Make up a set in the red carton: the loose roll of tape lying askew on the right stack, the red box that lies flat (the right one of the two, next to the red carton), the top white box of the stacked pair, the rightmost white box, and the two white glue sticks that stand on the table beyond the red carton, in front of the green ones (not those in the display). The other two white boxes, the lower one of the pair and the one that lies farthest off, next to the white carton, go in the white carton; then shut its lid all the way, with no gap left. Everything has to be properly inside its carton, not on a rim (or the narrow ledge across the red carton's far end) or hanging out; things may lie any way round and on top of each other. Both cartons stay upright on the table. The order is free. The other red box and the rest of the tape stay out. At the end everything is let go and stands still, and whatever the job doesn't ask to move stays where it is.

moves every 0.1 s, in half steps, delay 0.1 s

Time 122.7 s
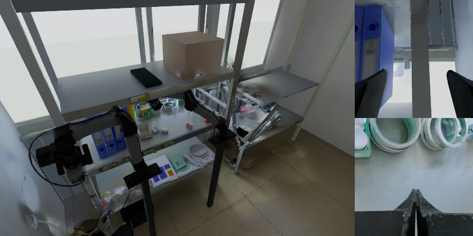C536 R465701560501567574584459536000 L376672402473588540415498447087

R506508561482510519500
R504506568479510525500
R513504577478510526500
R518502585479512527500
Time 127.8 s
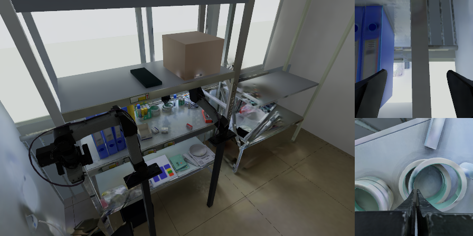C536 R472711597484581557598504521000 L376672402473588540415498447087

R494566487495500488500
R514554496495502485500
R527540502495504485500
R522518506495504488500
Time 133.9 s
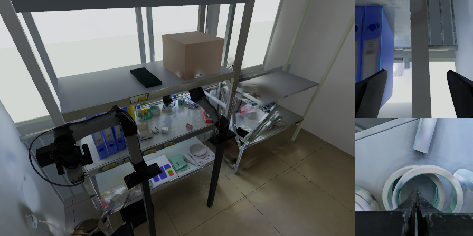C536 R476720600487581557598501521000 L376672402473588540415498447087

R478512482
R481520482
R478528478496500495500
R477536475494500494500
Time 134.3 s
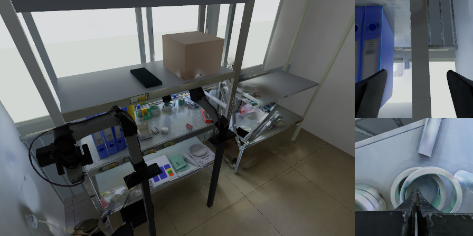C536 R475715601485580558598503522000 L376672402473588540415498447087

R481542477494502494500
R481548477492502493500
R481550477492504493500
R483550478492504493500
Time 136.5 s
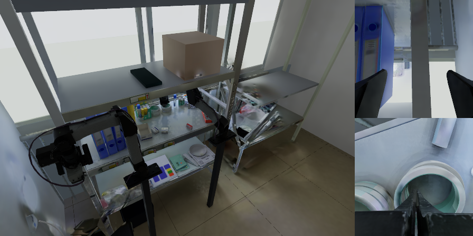C536 R470721597488582556598500521000 L376672402473588540415498447087

R539466509498500496500
R538432511
R542406515504508500500
R543386518509516501500
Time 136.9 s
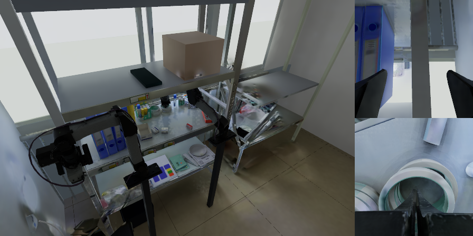C536 R474722597491584554598498520000 L376672402473588540415498447087

R546392508514526499500
R548404498518536497500
R559426486518544492500
R566440483520548489500
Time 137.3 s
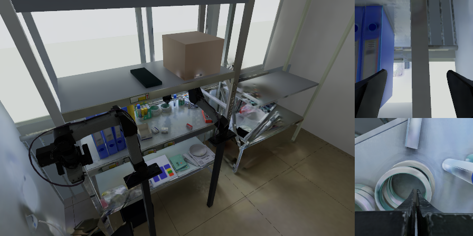C536 R480712599500580559600495508000 L376672402473588540415498447087

R564448477523550488514
R565452476525550489510
R571456477528550488518
R577458480529550489509
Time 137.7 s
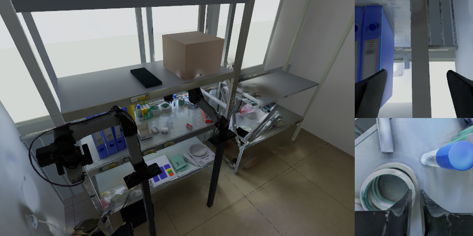C536 R487709597519574565598489484013 L376672402473588540415498447087

R579462484533550491518
R578464486536548493512
R581470489539546493519
R581474492541544494512
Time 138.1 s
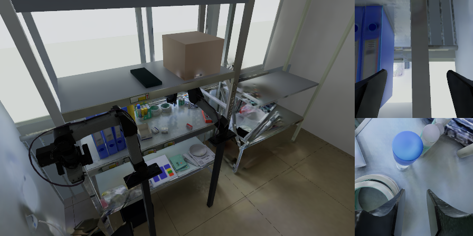C536 R496710595538563567591488460034 L376672402473588540415498447087

R587480498541540494508
R591482500537536492500
R572472503529526494500
R565468508526522495500
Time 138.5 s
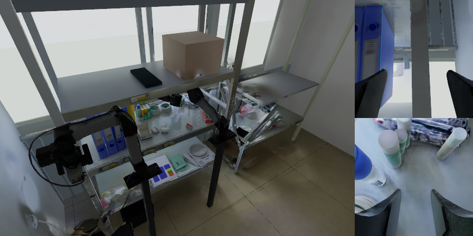C536 R506715594553551568581492442044 L376672402473588540415498447087

R567472509524520495500
R574478509518518492500
R568478507515516490500
R549468508513512494500
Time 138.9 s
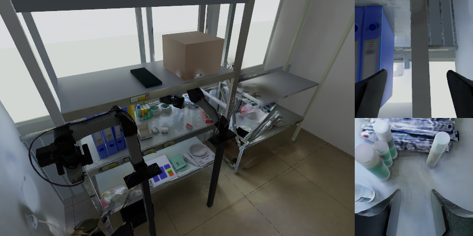C536 R513717595560544567576497435044 L376672402473588540415498447087

R541464505512510495500
R543470502510508492500
R546476501508508491500
R549478499506508490500
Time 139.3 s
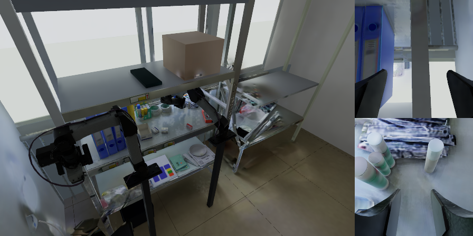C536 R515717597562541567573502432044 L376672402473588540415498447087

R548478501506508490500
R548478501506508490500
R542476499505506491500
R539476497502504489500
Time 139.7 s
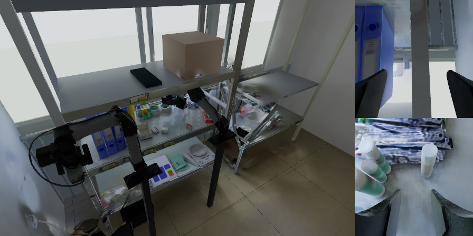C536 R518718598564538567571505429044 L376672402473588540415498447087

R533474496501502491500
R527472497501502491500
R527472497501502491500
R527470497500502493500
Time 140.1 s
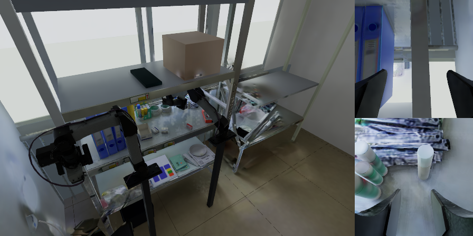C536 R519718597565537566570504429044 L376672402473588540415498447087

R525472496500502493500
R518476497
R508484498
R502496497
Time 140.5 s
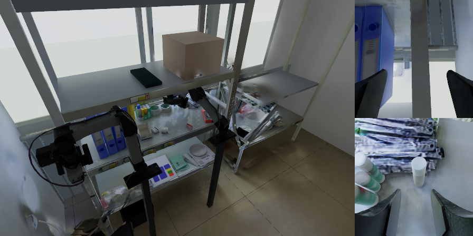C536 R522715598567535566570503428044 L376672402473588540415498447087

hold
hold
R497504501
R497504501
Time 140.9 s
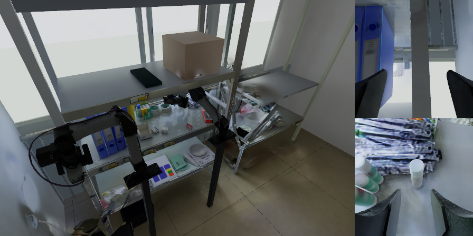C536 R523714597567534566570502428044 L376672402473588540415498447087

R496504500
R497504501
R497504501
R497504501
R497502501
R503506511
R507508523501498503500
R517508531
R526504534
R516494528
R509488528504498505500
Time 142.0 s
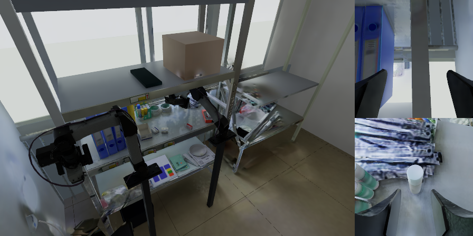C536 R527717600568535565569500428044 L376672402473588540415498447087

R505488526505496503500
R509492524
R515492522
R516488521
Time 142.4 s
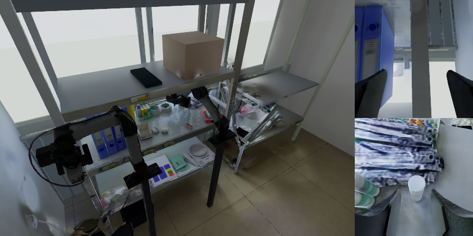C536 R528717602567535565570501428044 L376672402473588540415498447087

R515488518503500502500
R513486517
R510488515
R507488511
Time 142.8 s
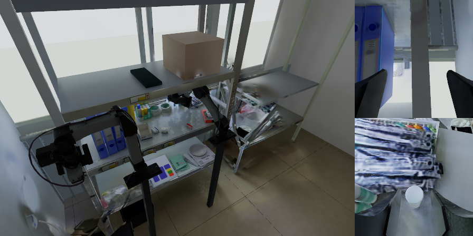C536 R531717604567536565570500428044 L376672402473588540415498447087

R501488510
R499488509503500502495
R499488509503500502495
R499488509503500502490
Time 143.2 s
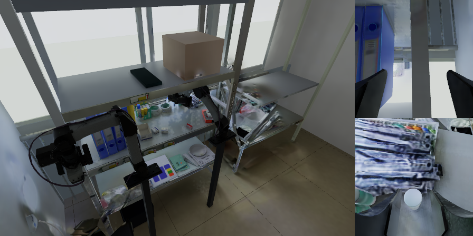C536 R531717604567536565570500428041 L376672402473588540415498447087

R499488509503500502490
R499490509503500502490
R499492506503500502490
R498496503502500501490
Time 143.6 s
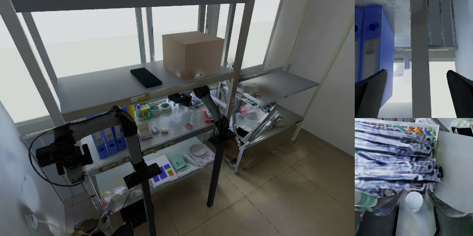C536 R531716605567535565570501428027 L376672402473588540415498447087

R499500502500500500490
R498500499500500500490
R498500499500500500491
R498500499500500500492
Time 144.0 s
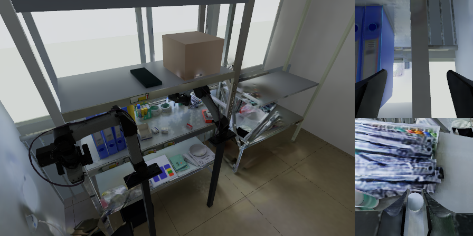C536 R531715605567535566570502428017 L376672402473588540415498447087

R498500499500500500495
R498500499500500500495
R500500500500500500505
hold
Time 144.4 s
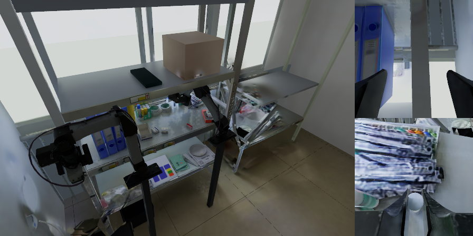C536 R531715605567535566570502428016 L376672402473588540415498447087

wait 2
R492484482495498493500
R486468464488496486500
R468454460483488478500
R449456456477478472500
R437470454472470465500
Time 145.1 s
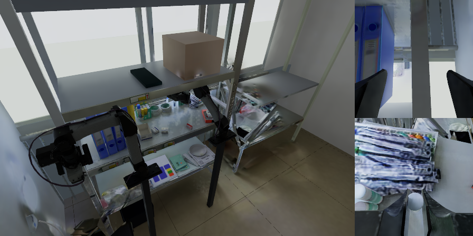C536 R528708603566535566571498430016 L376672402473588540415498447087

R432482453467466457500
R456500465471474462500
R455514462469474458500
R451526457465472454500
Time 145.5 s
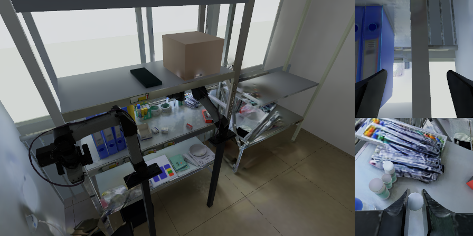C536 R517699599559534573580488442016 L376672402473588540415498447087

R460530465470476459500
R450528455470472459500
R447526448469468458500
R456528460473474463500
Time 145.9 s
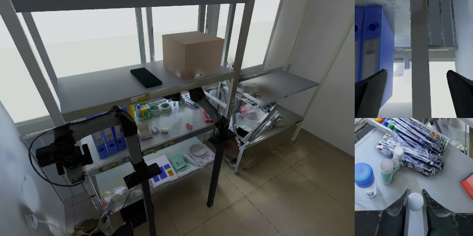C536 R509697594553534577584473454016 L376672402473588540415498447087

R449532452471472462500
R445536444469468461500
R455542450473474463500
R451540441470470464500
